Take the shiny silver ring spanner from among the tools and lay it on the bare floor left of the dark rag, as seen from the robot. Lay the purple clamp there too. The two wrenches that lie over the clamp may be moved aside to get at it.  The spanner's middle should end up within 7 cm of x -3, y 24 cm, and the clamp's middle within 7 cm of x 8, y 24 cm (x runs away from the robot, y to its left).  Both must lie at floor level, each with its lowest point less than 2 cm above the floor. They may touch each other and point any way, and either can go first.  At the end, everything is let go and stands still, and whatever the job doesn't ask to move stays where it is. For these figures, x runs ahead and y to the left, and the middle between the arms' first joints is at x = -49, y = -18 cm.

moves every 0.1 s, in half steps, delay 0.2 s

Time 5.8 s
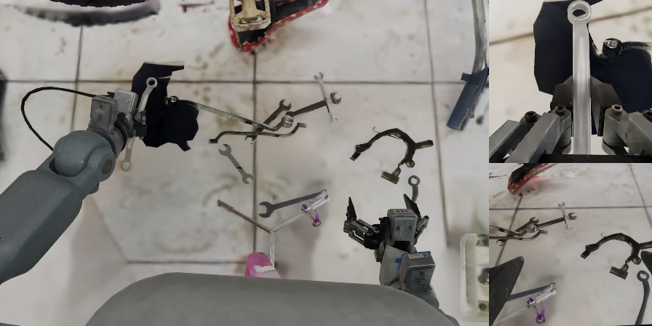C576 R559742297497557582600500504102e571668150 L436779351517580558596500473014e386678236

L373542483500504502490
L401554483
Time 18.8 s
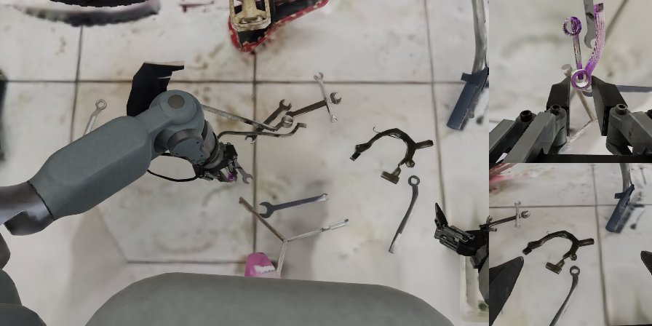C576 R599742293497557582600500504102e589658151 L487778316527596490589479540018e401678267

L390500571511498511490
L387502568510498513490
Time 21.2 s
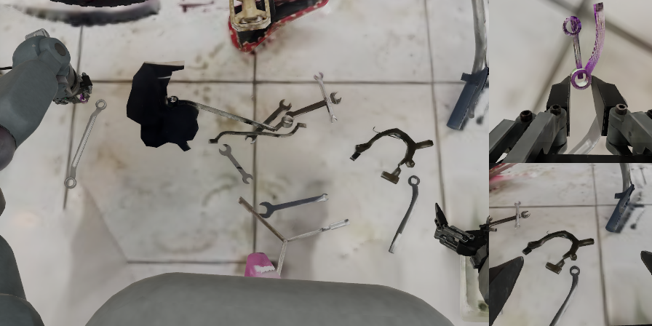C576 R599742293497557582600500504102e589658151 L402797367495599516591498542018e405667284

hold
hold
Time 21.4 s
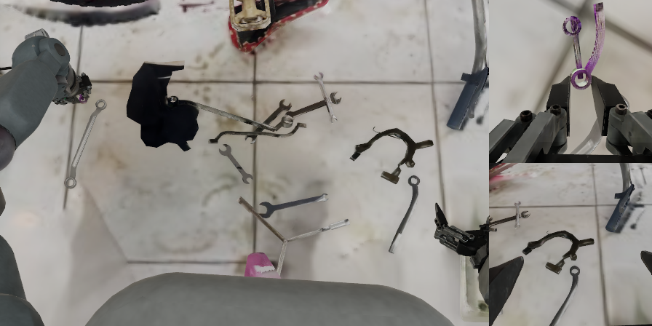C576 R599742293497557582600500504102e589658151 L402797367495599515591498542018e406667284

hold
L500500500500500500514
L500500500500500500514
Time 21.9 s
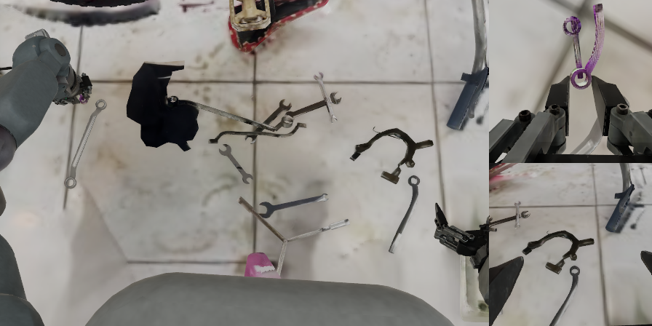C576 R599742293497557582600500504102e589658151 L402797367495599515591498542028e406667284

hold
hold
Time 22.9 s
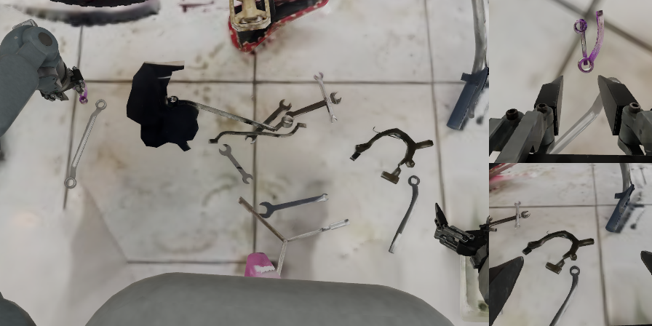C576 R599742293497557582600500504102e589658151 L401780364493599515590500543031e390659276

L525454477e464460484
L512476486
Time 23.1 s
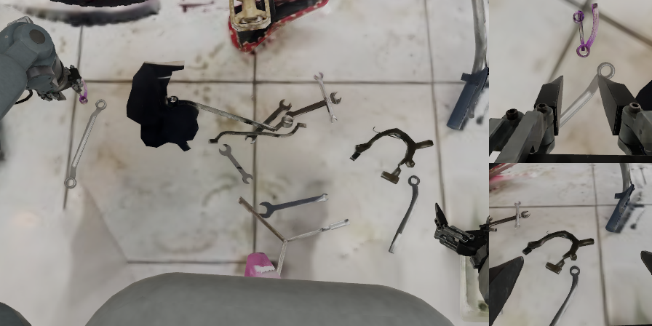C576 R599742293497557582600500504102e589658151 L404774360495599515590498543031e385655273

L505492495
hold
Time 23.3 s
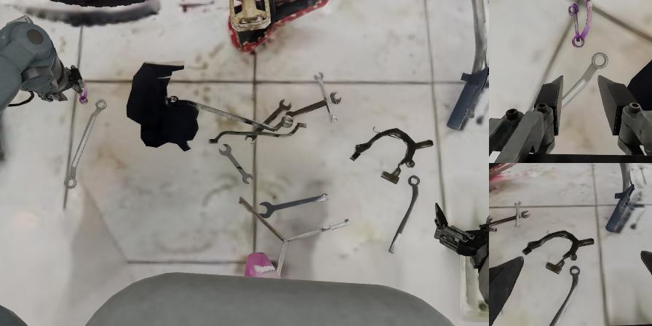C576 R599742293497557582600500504102e589658151 L405771359495599516591498542031e383653273

hold
hold
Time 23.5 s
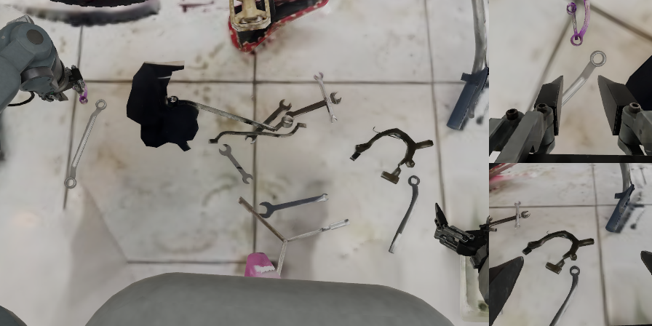C576 R599742293497557582600500504102e589658151 L405771359495599516591498542031e383653272

hold
hold
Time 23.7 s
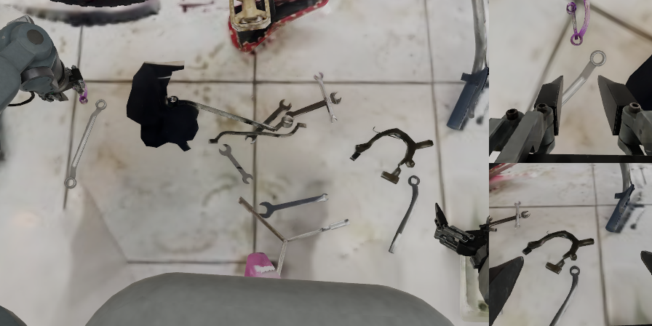C576 R599742293497557582600500504102e589658151 L405771359495599515591498542031e383653272

hold
hold
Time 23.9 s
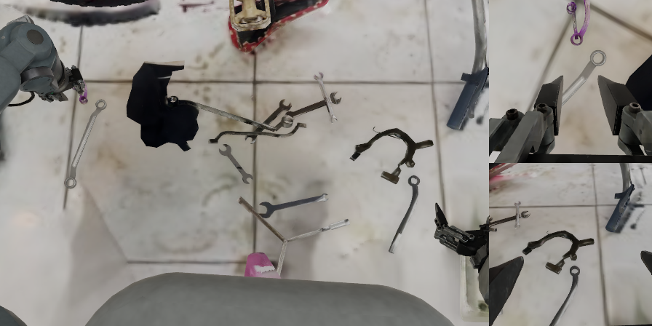C576 R599742293497557582600500504102e589658151 L405771359495599515591498542031e383653272

hold
hold
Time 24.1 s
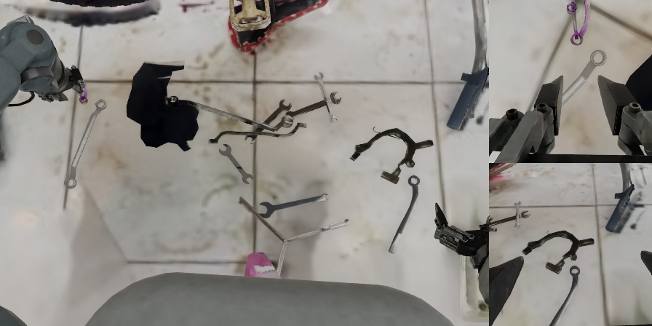C576 R599742293497557582600500504102e589658151 L405771359495599515591498542031e383653272

hold
hold
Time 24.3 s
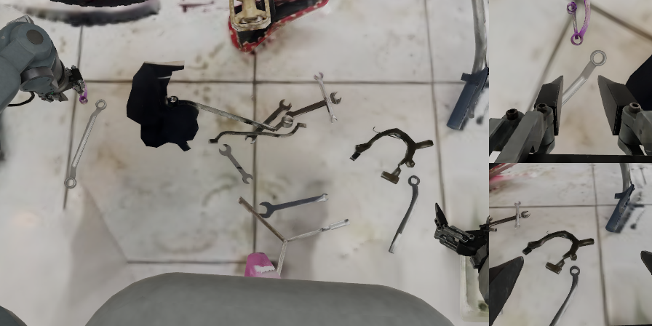C576 R599742293497557582600500504102e589658151 L405771359495599515591498542031e383653272

hold
hold
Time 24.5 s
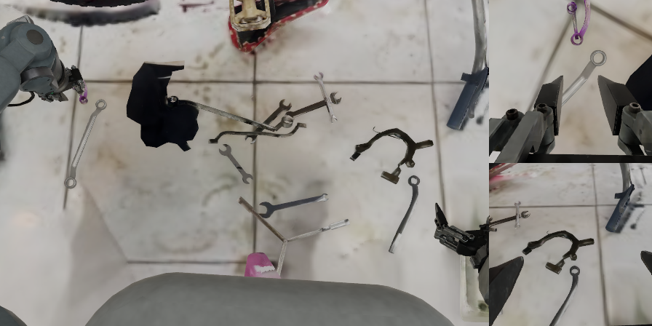C576 R599742293497557582600500504102e589658151 L405771359495599515591498542031e383653272

done
